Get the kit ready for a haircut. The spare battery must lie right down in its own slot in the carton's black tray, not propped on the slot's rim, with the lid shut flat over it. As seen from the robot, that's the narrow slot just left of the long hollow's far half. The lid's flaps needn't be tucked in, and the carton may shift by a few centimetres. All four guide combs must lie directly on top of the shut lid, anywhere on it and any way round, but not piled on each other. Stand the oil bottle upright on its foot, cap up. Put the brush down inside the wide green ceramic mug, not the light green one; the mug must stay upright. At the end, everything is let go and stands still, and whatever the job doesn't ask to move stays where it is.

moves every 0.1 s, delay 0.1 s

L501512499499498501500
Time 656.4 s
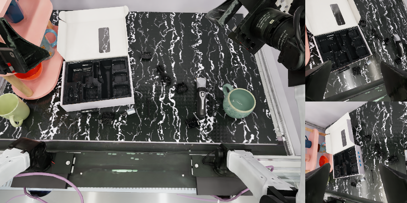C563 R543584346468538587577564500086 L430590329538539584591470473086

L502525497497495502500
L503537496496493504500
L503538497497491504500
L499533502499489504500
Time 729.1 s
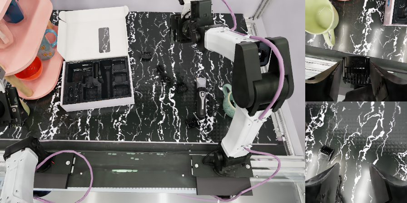C563 R523649401464558573593517532052 L396642309491582556599500517046

R466494482484509497500
R471498485487507498500
R470506483486507497500
R473512482484508496500
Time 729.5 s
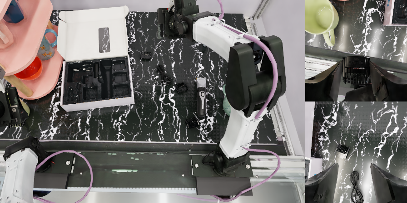C563 R512644397467565569594520526056 L396642309491582556599500517046

R466507483484508496500
R467502485487506497500
R466502485490505498500
R468504486491506497500
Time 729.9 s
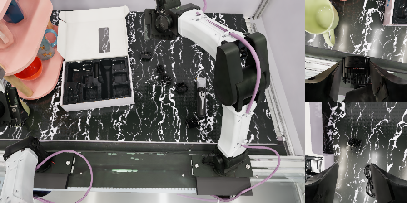C563 R501645394471573562596521520056 L396642309491582556599500517046

R463505488492506497500
R469505490494505497500
R467507493496504497500
R468509498497504497500
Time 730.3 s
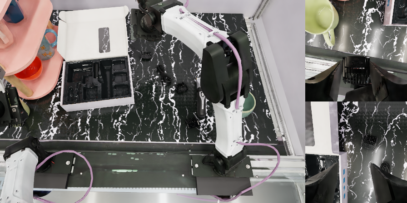C563 R489645391472577558596522517056 L396642309491582556599500517045

R467508504499504497500
R468514511499503497500
R476519514498503497500
R483519518499503497500
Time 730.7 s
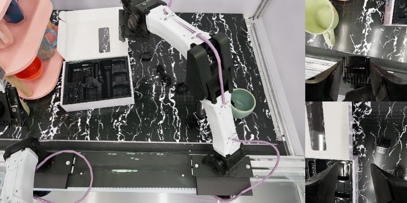C563 R478647394473577557596522516056 L396642309491582556599500517045

R493516513499503497500
R498513510499502497500
R500509510499502497500
R500507513
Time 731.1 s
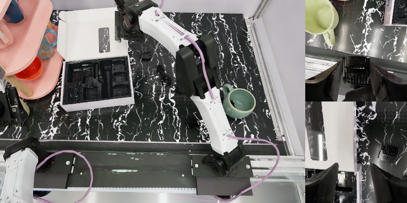C563 R474653398474578556596521515056 L396642309491582556599500517045

R502509512
R504512508499501497500
R505511508499501497500
R505507508
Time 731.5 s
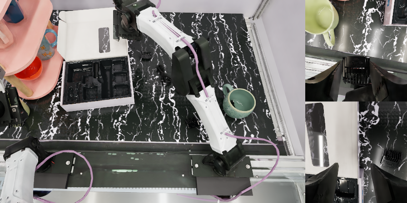C563 R472655401474578556597521515056 L396642309491582556599500517045

R505502507
R505499504
R504498502500500499500
R502499502
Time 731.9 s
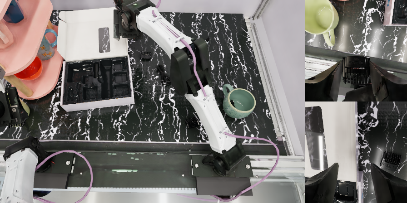C563 R472655403474578557597522514056 L396642309491582556599500517045

R503502501
R503502501
R503502501
R503502501
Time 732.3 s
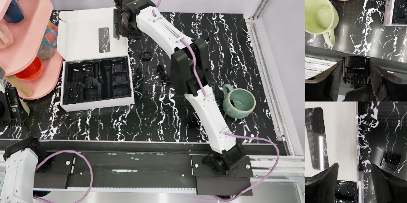C563 R472654403474578557597522514056 L396642309491582556599500517045

R503502501
R503502501
R503502501
R503502501
R503502501
R502502501
R502502501
R502502501
R502502501
R502502501500500499460
R502502501500500499460
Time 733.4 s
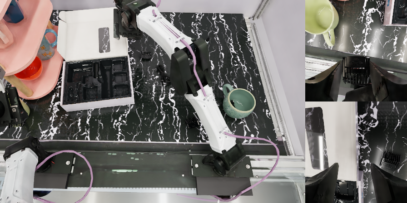C563 R473654403474578557597522514051 L396642309491582556599500517045

R502502501500500499460
R502502501500500499482
R502502501500500499488
R501502501
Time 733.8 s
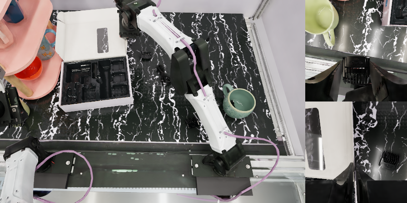C563 R473654403474578557597521514002 L396642309491582556599500517045

R501502501
hold
R508491502503503500499
R516481503507505501499
R522477501511507501499
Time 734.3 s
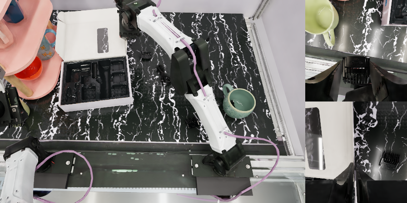C563 R473654403474578557597521515002 L396642309491582556599500517045

R527473500515508501499
R521469496522506502499
R511465495528504503499
R504463494533502504499
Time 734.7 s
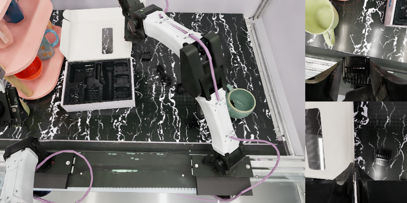C563 R480653399476572566597522511002 L396642309491582556599500517045

R500461496535502503499
R496461494537501504499
R496462493537501504499
R497463491537500504499
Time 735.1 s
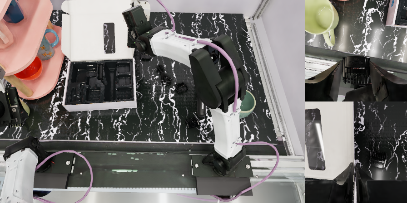C563 R482650395476554580597520515002 L396642309491582556599500517045

R497464489536500504499
R497473489534500504499
R497481490530500503499
R498487491525500502499
